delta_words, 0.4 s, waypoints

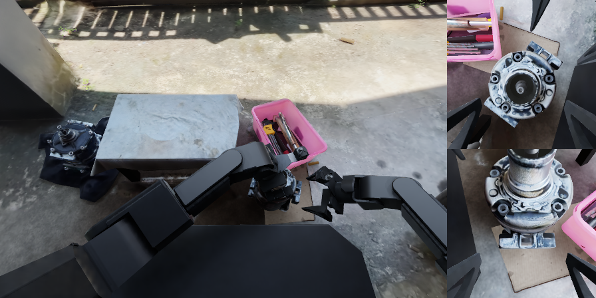R 263 606 187, -61 76 21, 33 0 94, 99. L 150 546 219, 45 88 12, 27 -1 -96, 99. Base. Camera 783, 0 87 50, 100 0 0

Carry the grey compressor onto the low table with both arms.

R left 22 down 31 away 10 tipaway 0 L right 13 down 28 away 5 tipleft 1 B500500500
